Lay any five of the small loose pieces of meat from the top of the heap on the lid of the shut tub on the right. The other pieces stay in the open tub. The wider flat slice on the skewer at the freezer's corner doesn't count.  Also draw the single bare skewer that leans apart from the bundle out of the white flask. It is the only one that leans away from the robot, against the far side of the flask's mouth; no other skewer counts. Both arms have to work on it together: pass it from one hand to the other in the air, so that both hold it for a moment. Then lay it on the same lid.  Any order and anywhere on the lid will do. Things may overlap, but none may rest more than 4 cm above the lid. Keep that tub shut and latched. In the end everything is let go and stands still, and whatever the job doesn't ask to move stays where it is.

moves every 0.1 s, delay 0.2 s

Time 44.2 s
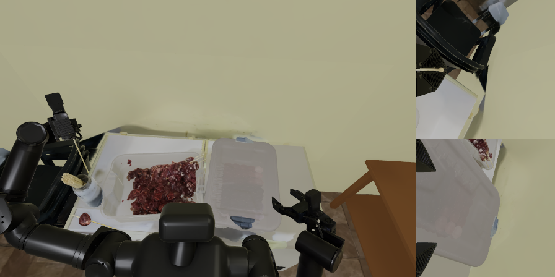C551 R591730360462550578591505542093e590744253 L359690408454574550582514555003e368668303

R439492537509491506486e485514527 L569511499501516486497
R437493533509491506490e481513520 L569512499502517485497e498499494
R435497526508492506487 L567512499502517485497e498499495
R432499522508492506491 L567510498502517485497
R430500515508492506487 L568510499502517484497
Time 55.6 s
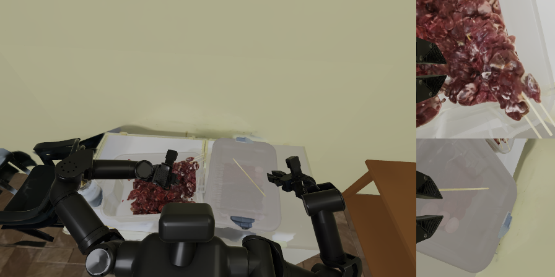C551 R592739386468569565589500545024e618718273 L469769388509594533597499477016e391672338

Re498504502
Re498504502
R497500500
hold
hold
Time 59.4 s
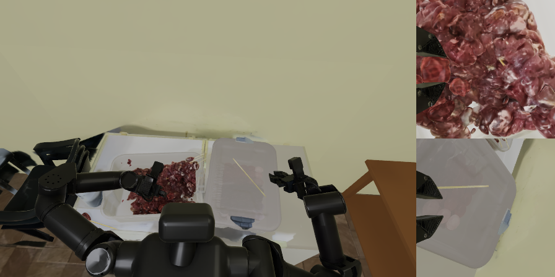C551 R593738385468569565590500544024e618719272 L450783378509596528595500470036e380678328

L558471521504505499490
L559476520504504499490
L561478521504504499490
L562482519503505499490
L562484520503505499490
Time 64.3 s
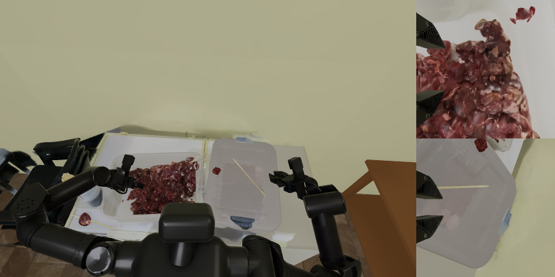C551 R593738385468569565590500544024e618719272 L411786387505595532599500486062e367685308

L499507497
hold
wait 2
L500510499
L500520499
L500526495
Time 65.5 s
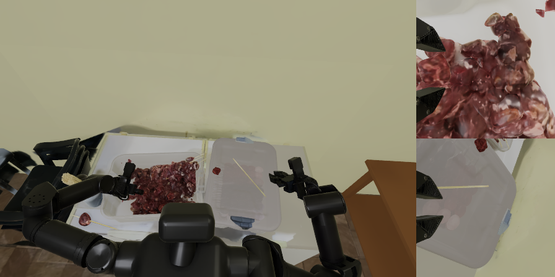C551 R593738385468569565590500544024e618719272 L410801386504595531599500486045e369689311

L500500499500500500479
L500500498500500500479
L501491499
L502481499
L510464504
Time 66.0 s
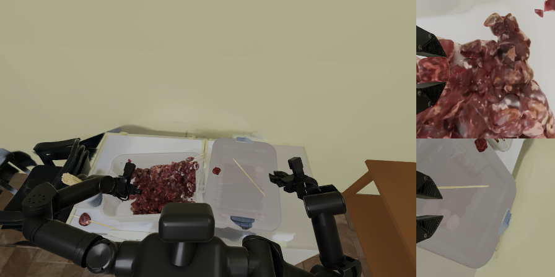C551 R593738385468569565590500544024e618719272 L410800385504595531599501486037e368689311

L517452506
L536452508502503499490
L550458509502505499490
L561469507502507499490
L564477507502507500490
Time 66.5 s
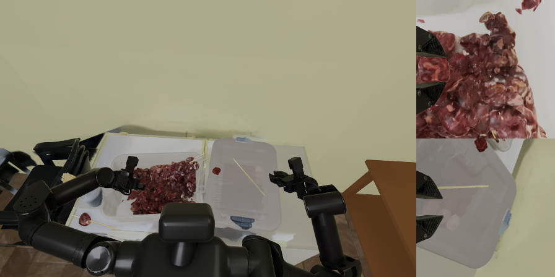C551 R593738385468569565590500544024e618719272 L420783385505595530599500485037e369685311

L566481503501507500490
L567482503502507500490
L566482503502507500490
L566482502501507500490
L566482503501507500490
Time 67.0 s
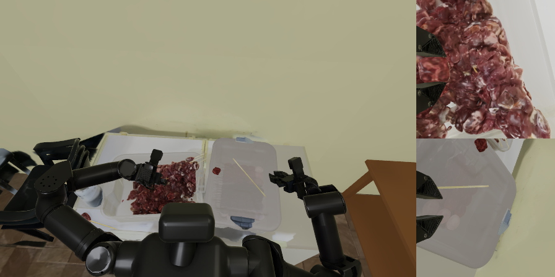C551 R593738385468569565590500544024e618719272 L452772388508595531597500475037e380679329

L566483504501506500490
L567485504501506500490
L568487503501506500490
L568490503501507500490
L568493503502507500490
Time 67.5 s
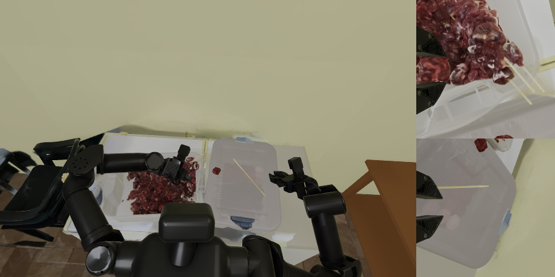C551 R593738385468569565590500544024e618719272 L485764390512594531594500466037e402675346

L566496502501506500490
L563499501501506500490
L549506501501504500490
L537512499500503500490
L521517500
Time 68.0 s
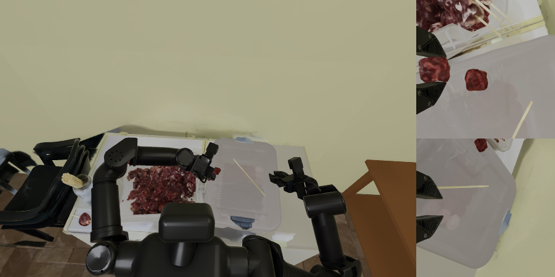C551 R593738385468569565590500544024e618719272 L516761393515594531590500457037e428674355

L511519500
L504513500
L502505499e500508501
Le498506501
hold
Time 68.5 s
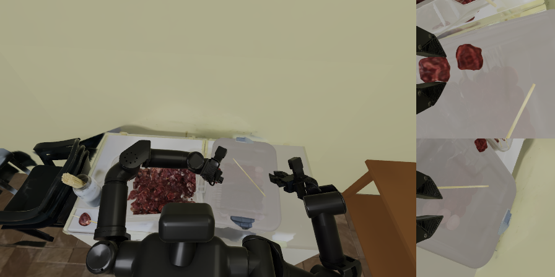C551 R593738385468569565590500544024e618719272 L524768393515594531589501455037e438678356

hold
L500498502
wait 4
L500500500500500500514
L500500500500500500513
L500500500500500500511
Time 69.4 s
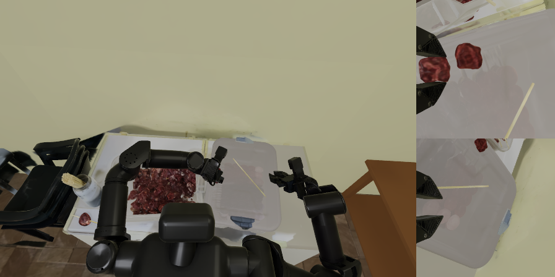C551 R593738385468569565590500544024e618719272 L525768393515594531589500455037e437679356

hold
hold
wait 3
L497490499
L495479498
L475479491499498500500
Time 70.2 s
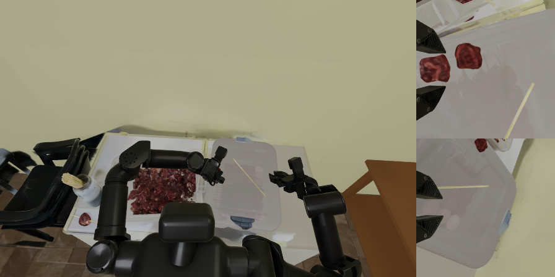C551 R593738385468569565590500544024e618719272 L524768393515594530589500455048e436679356

L455487483498496500500
L439498478497494501500e439502491
L434504475496493501500
L433511473495493501507
L432514474496494501507
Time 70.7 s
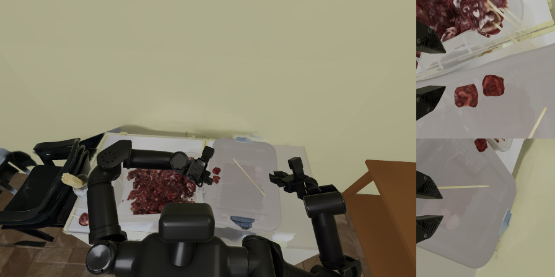C551 R593738385468569565590500544024e618719272 L505761385512595529592500460048e418676352

L433518474496494501507
L434521474496493501500
L435524474496493501500
L435525473495493501500
L446532476495494501500
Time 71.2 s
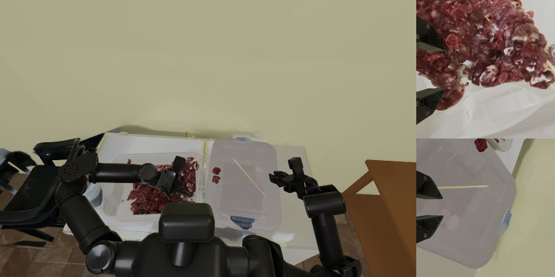C551 R593738385468569565590500544024e618719272 L472769372507597524596500470057e390681338

L457538481496494501500
L476535485497497501500
L490530490
L498516495
L499506496
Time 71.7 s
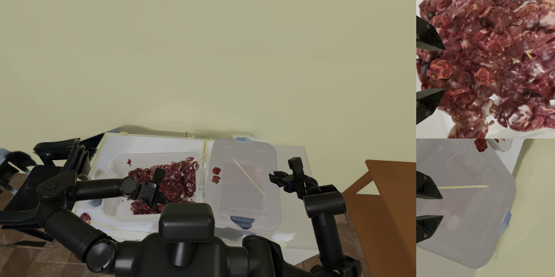C551 R593738385468569565590500544024e618719272 L451785363504598520598501478057e376687324

L501501499
hold
L502501499
L502501499
L501500499
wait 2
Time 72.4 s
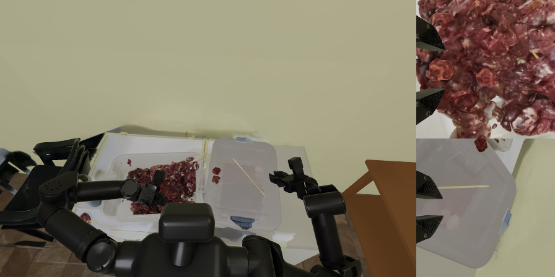C551 R593738385468569565590500544024e618719272 L451788362504598519598501478057e376689324

hold
L500510499
L501520499
L500526497
L500525496
L500515496499500500460
L500506497499500500460
L500501500500500500467
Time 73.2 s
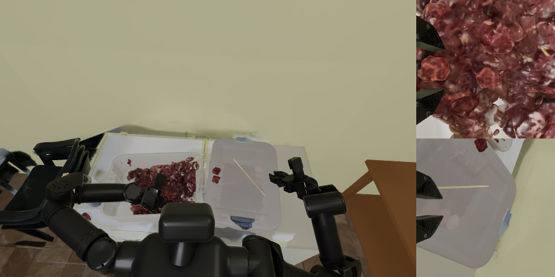C551 R593738385468569565590500544024e618719272 L451797362504598520598500478052e378692326

L500500500500500500480
L500500500500500500480
L500500500500500500480
L500490501
L501480501
L509463504
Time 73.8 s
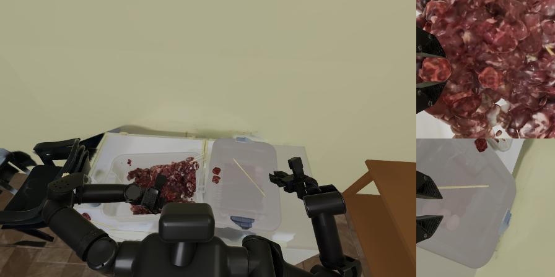C551 R593738385468569565590500544024e618719272 L451797361504598519598500478036e378692326

L516451506
L533449512502504499490
L546452515503507499490
L556460516503508499490
L560467516503507499490
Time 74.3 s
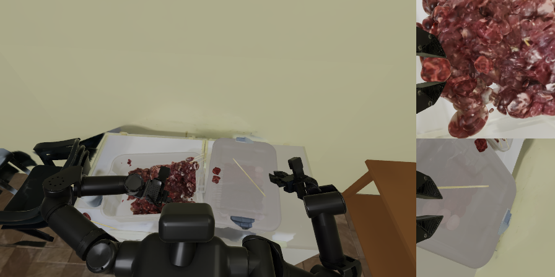C551 R593738385468569565590500544024e618719272 L460778363505598517597499476036e381685330

L562473515503507499490
L564476515503507499490
L565482515502507500490e559485528
L566486515502507500490e562488523
L565492514502507500490
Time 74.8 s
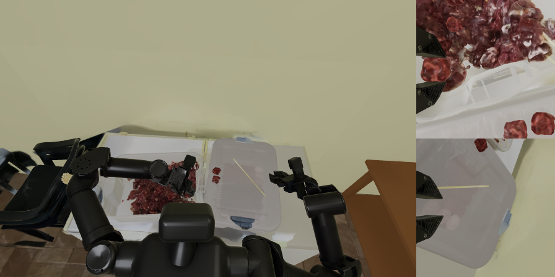C551 R593738385468569565590500544024e618719272 L490764371509598520594499466036e404678347

L564496513502507499490
L550506508501505500490
L537512505501504500490
L521518502e520520503
L511520500e510523502
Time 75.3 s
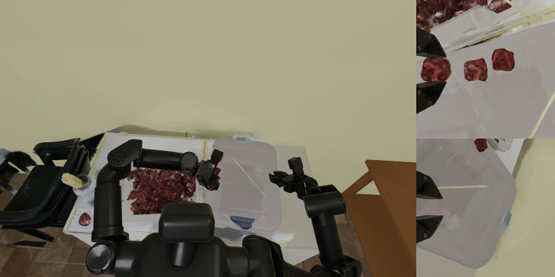C551 R593738385468569565590500544024e618719272 L519762379511597522590499456036e430676355

L504513497
L502504497
hold
hold
hold
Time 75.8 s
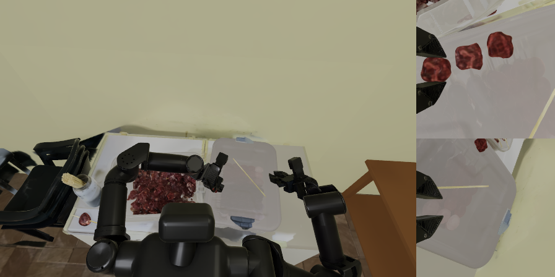C551 R593738385468569565590500544024e618719272 L523768379511597522589500455036e435682356

L500500500500500500514
L500500500500500500513
L500500500500500500511
hold
hold
hold
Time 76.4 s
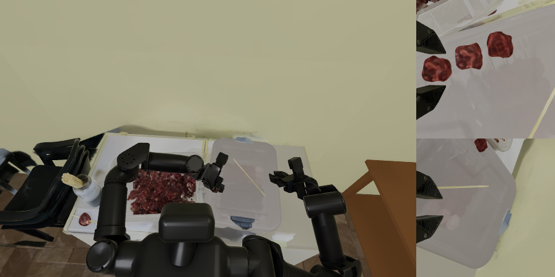C551 R593738385468569565590500544024e618719272 L524768379512597522589499455047e435682356

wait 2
L498490500
L496481500
L477480498
L459485496
L442496495499499501500
L435503495
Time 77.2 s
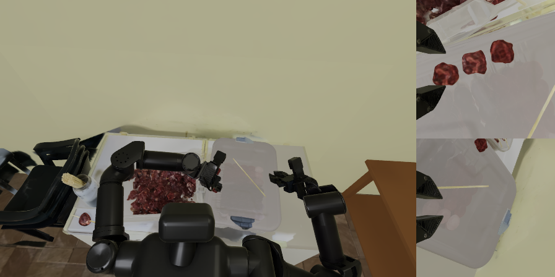C551 R593738385468569565590500544024e618719272 L518762378512597522589500454047e429680355

L432509494499499501506
L433511493498499500506
L434515492498500500506
L434517493
L435519491
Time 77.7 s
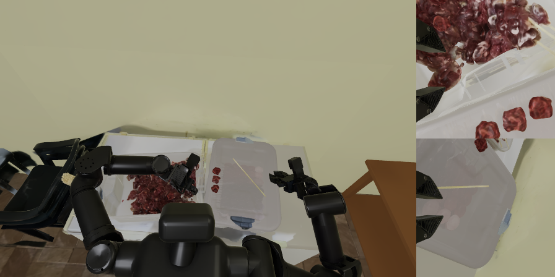C551 R593738385468569565590500544024e618719272 L486765373511597520589500454052e401680346

L435520491499498501500
L435521490
L436521490498499501500
L436521490497499500506e469504457
L437521491498498500506
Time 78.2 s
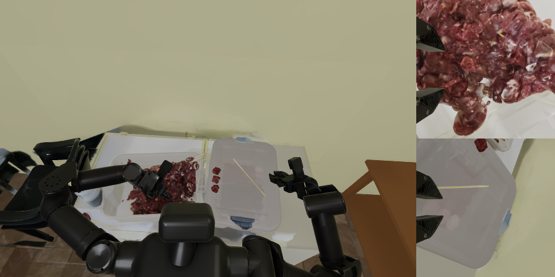C551 R593738385468569565590500544024e618719272 L454775369509598519588501453054e378684327

L448527495499498501506
L462534494
L480532493
L492526494
L499514496
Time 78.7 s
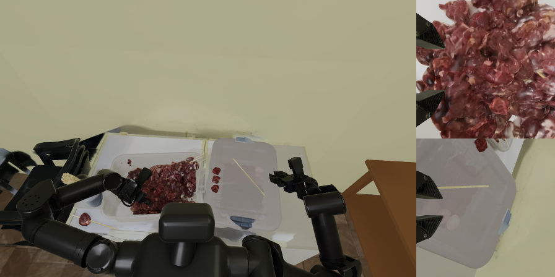C551 R593738385468569565590500544024e618719272 L429789366509598518588501453061e369687311

L500505496
hold
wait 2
L501510499
L501520499
L500525497
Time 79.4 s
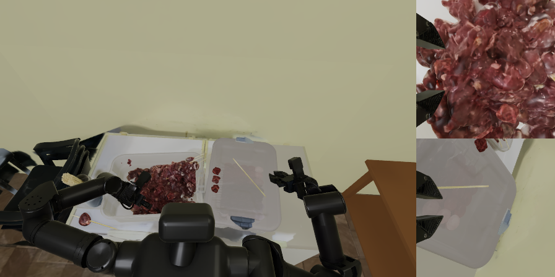C551 R593738385468569565590500544024e618719272 L428794365509598517589500454061e369689311

L500525496499499500500
L500515497499499500460
L500506496499500500460
L500501499500501500462
L500500500500500500474
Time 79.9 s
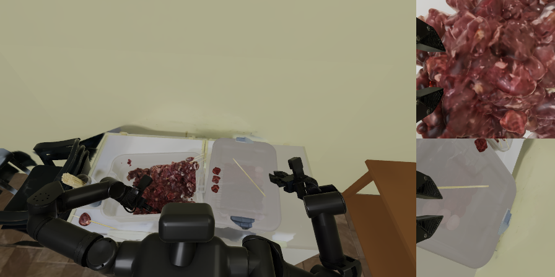C551 R593738385468569565590500544024e618719272 L428803364509598517589500454047e370691313

L500500500500500500474
L500500500500500500474
L501489500
L501478500
L511461503
L520449504
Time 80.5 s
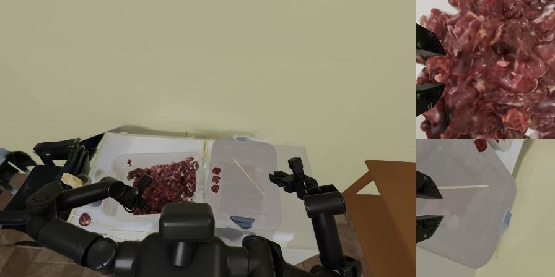C551 R593738385468569565590500544024e618719272 L428801363508598516589500454041e370691314

L539449505
L553456505503502499490
L563465502502503499490
L565471501
L567473499501503500490
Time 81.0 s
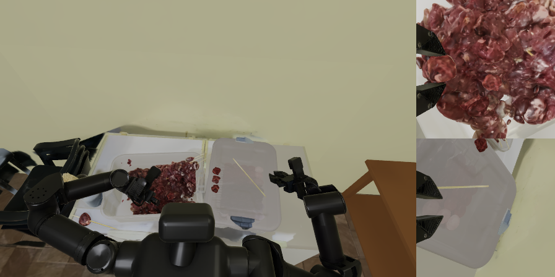C551 R593738385468569565590500544024e618719272 L445779364509598516589499455041e374685320

L567473499501503500490
L568475499501503500490
L568477499501503500490e556480538
L569482498500503500490e562482534
L569485500501503501490
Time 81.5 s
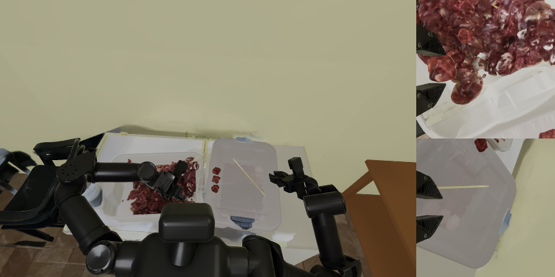C551 R593738385468569565590500544024e618719272 L479766364510598516589499454041e394679341

L570491499
L569496498
L554506497
L541512497
L524517497
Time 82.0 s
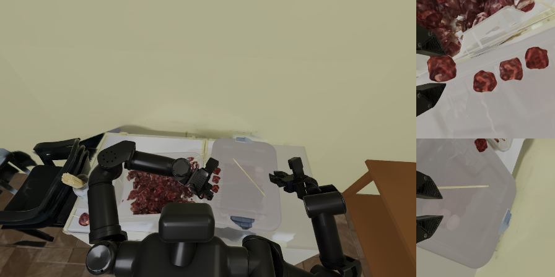C551 R593738385468569565590500544024e618719272 L512761365509598517588500452041e423675354

L513520497e512522502
L505514498e504518501
L503506496
hold
hold
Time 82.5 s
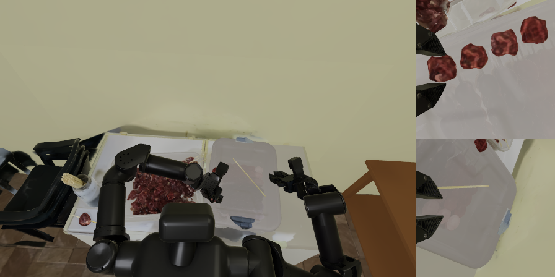C551 R593738385468569565590500544024e618719272 L521769364509598517587500451041e434681356

hold
hold
L500500500500501500514
L500500500500501500513
L500500501500500500511
hold
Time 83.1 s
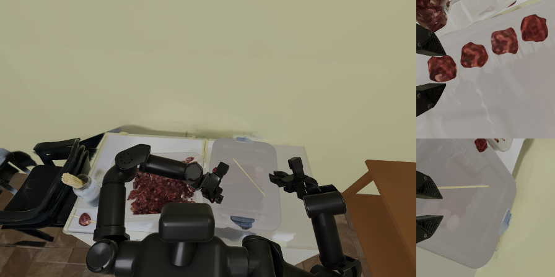C551 R593738385468569565590500544024e618719272 L521768364509598516587500451045e434682356

hold
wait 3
L498489501
L496479502
L476480512500502500500
L457487520499504501500
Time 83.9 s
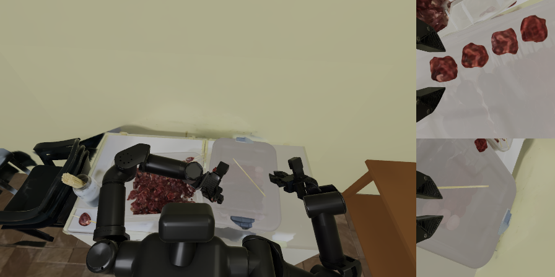C551 R593738385468569565590500544024e618719272 L521766364509598516587500451053e432681356

L442497529499504502500
L437503531498504502500
L434510531498503502506
L436514531498503502506
L436518528497504502507
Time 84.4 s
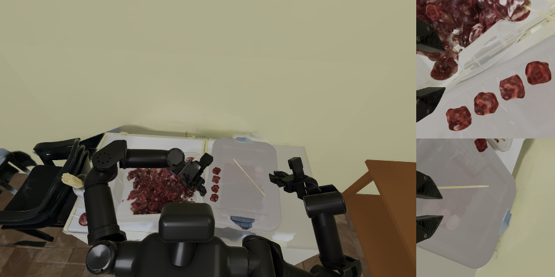C551 R593738385468569565590500544024e618719272 L497763374509599512581500442053e416677352

L437521528498503502500
L438524527498503502500
L440525525497504501500
L451531520497503501500
L462538515498501501500e494512497
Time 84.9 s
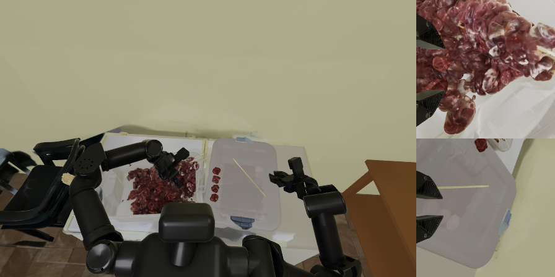C551 R593738385468569565590500544024e618719272 L465774387506600508575501434060e402681347

L481535504e499509499
L490527500
L498514499
L498506498
hold
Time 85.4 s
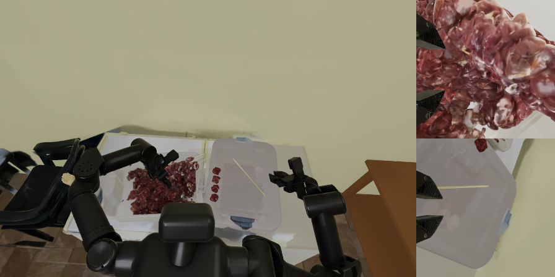C551 R593738385468569565590500544024e618719272 L452788393505600506573500432060e399686345

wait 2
L500511500
L499521500
L499526497
L499525496
L500515497499500501460
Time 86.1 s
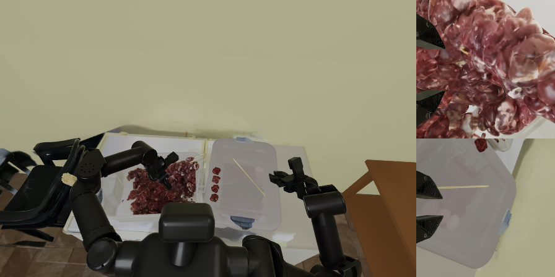C551 R593738385468569565590500544024e618719272 L452794393505600506573500432060e399689346

L499506497499500501460
L500501499500500500463
L500500500500500500479
L500500500500500500479
L500500500500500500479
